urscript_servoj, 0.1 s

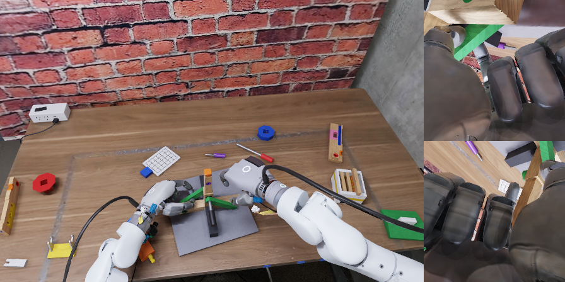R joints -53 -52 -35 -144 -63 -24 39, 448 -49 164, 27 5 -96, -94 -19 -27, 32, tips -58 -145 231, -55 -184 231, -26 -147 132, -5 -150 127, 11 -158 120. L joints 63 15 6 -90 38 -24 -13, 511 54 50, 9 -68 -73, 100 8 5, 10, tips -67 159 213, -67 176 214, -34 149 119, -14 153 120, 4 157 115. Camera 41 66 873, 64 -10 -76, -15 -99 0
servoj([-0.9271, -0.9120, -0.6132, -2.5154, -1.0949, -0.4131, 0.6849]) # right
rq_move(169) # right
set_thumb([-0.058, -0.145, 0.231]) # right
set_index([-0.055, -0.184, 0.231]) # right
set_middle([-0.026, -0.147, 0.132]) # right
set_ring([-0.005, -0.150, 0.127]) # right
set_little([0.011, -0.158, 0.120]) # right
servoj([1.1052, 0.2681, 0.1006, -1.5709, 0.6673, -0.4248, -0.2202]) # left
rq_move(229) # left
set_thumb([-0.067, 0.159, 0.213]) # left
set_index([-0.067, 0.176, 0.214]) # left
set_middle([-0.034, 0.149, 0.119]) # left
set_ring([-0.014, 0.153, 0.120]) # left
set_little([0.004, 0.157, 0.115]) # left

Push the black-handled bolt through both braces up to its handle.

servoj([-0.9310, -0.9641, -0.6645, -2.5412, -1.2168, -0.3492, 0.6624]) # right
rq_move(164) # right
set_index([-0.055, -0.183, 0.231]) # right
rq_move(255) # left
set_thumb([-0.067, 0.158, 0.213]) # left
set_middle([-0.034, 0.149, 0.120]) # left
